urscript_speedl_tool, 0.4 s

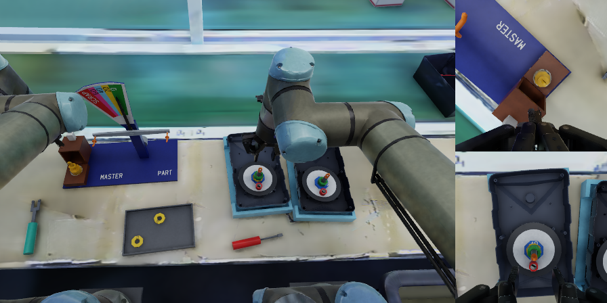R 123 623 375, 0 100 0, 100 0 2, 43. L -465 660 434, -4 100 8, -68 3 -73, 1. Camera 799, 3 85 53, 100 -4 0

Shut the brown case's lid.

speedl(in_tool([0.000, 0.000, 0.000, 0.00, 0.00, 0.00]), a=5) # right
rq_move(132) # right
speedl(in_tool([-0.079, -0.077, 0.001, 0.04, 0.01, 1.22]), a=5) # left
rq_move(255) # left
